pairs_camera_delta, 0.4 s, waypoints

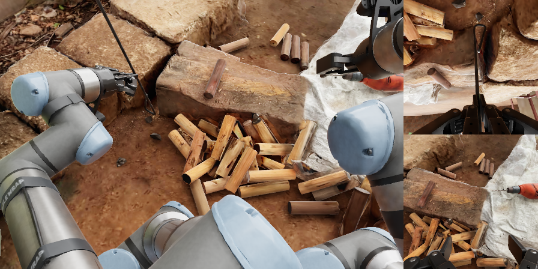R 297 -129 624, -2 2 100, 100 1 2, 87. L -187 -154 802, 39 -27 88, -85 -48 23, 7. Camera 903, 1 -48 -88

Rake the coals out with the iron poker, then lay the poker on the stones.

R: grip=+1 | L: position x=-5 y=+18 z=+8 rotation rx=+0.2 ry=+0.3 rz=+0.7 grip=-7
